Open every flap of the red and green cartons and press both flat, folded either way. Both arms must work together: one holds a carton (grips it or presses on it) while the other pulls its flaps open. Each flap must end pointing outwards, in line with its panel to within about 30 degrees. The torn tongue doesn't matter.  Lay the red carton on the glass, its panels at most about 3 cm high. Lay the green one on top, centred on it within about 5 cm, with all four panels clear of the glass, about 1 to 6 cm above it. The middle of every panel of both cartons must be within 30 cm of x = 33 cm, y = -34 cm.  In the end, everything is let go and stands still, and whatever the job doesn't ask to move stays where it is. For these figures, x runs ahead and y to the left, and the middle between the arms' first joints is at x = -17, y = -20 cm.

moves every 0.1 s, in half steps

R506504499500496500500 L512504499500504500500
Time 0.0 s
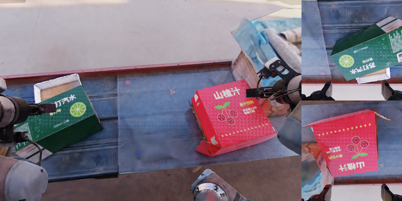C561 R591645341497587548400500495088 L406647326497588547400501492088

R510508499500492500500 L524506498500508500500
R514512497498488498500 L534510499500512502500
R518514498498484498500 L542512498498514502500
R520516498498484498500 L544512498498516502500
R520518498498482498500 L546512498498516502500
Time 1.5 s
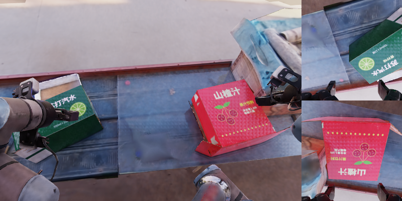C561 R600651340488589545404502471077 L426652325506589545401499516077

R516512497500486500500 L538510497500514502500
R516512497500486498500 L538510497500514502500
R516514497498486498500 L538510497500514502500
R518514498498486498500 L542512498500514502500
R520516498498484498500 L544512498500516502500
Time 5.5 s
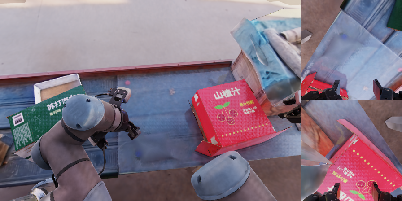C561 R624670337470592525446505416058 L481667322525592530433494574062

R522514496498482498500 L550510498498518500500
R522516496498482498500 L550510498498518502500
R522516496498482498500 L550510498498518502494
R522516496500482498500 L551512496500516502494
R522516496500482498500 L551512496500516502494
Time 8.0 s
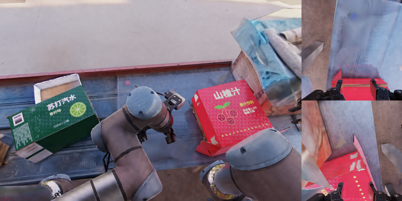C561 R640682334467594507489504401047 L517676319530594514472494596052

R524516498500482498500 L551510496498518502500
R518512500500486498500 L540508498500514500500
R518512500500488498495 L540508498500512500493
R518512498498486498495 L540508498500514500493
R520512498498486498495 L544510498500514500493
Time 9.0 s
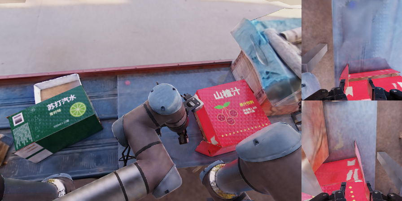C561 R646686334468595501505503400037 L530680319530595508487495599042

R522516498500482498500 L551512496500518502500
R520518500500482498500 L551512496500518502500
R520520500498482498500 L551512496498516502500
R518520500498484498500 L551510496498516502500
R518522500498484498500 L551510496498516502500
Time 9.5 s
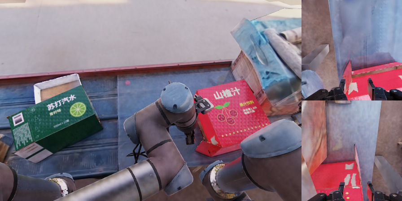C561 R649689333468595498514502401042 L538681318530595505496496600042

R516522499498484498500 L551512496498518502500
R516522499498482498500 L549512496498518502500
R516522499498482498500 L549512496500518502500
R514528499500482498500 L548514498500518502495
R510532499500482498500 L548516498500518502495
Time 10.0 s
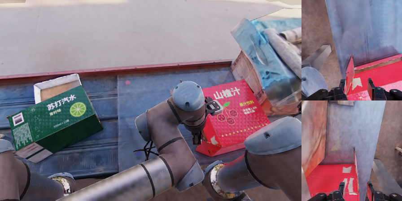C561 R651692333470595494522501403042 L545683318529596502505497600042

R506538499500482498500 L548516498498518502495
R504542498498482498500 L549518496498520502490
R502544498498482498500 L549518496498520502500
R502544500498482498500 L549518496498520502500
R502544500498484498500 L547518496498520502500
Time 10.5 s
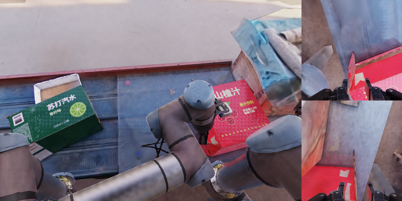C561 R652698333472596491531501405042 L552686317528596498515498599033

R500532500498488498500 L538524497498520502504
R500522500498492500500 L528530496500518502505
R500514500 L522534498500518502505
R500508500 L516536499500516502505
R500506500 L514534499500516502500
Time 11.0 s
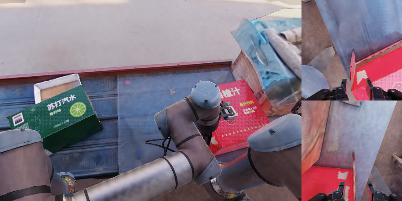C561 R652701333473596490535500406042 L556690317527596495524498597037

L512532499498514502500
L508526499498512502500
L506524501498510500500
L504522502500510500500
L502520502500508500500
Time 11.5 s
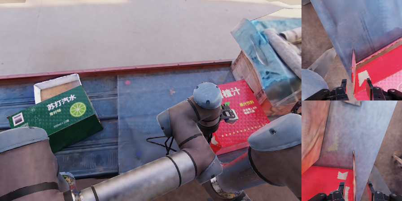C561 R652701333472595489535500407042 L557694317526596493530499595037

L500522502500508500500
L500522500500508502500
L500520500500506502500
L500518500500506502500
L500516500
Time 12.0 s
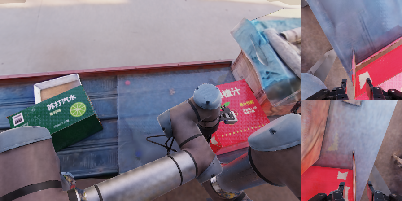C561 R652701333472595489535500407042 L557697317525597492534499594037

L500516500500506500500
L500514500
L500512502
L498512502500504500500
L498512502
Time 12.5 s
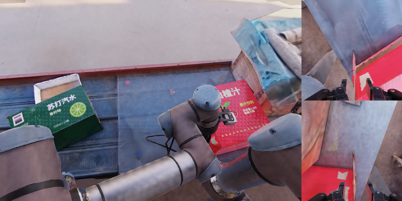C561 R652701333472595489535500407042 L557699317525597491536499593037

L498510502498504500500
L500510500
L500510500
L500510500500504502500
L500510500
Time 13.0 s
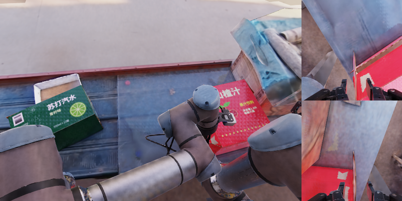C561 R652701333472596489535500406042 L557700317525596490538500593037

L500512502
L500510502500504502500
L500508500
L500506500
hold
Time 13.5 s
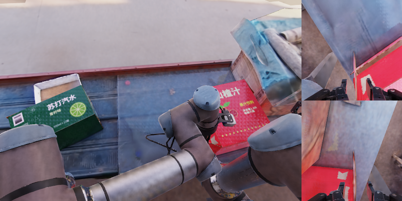C561 R652701333472596489535500406042 L557701317524597490539500592037

hold
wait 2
R498504502 L502512500
R495508506 L506524501500498500500
R493514509500498500500 L508534499
R493518513 L508544497500496500500
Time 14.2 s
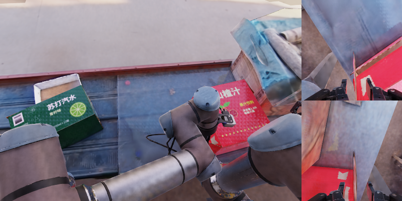C561 R652702333472596489535500407042 L558703317524597490539500592037

R493516511 L508538497
R493522507 L508538497500496500500
R492526503 L508540497
R490532499 L508544495500496500500
R488536499 L510546495500494500500
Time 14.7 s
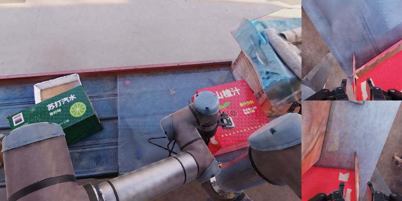C561 R651705334473596489536500407042 L559709317524597490538500593037

R490532497 L508538495
R490534497 L506528497
R490538497 L504518496
R488542497 L502510498
R488538497 L500506498
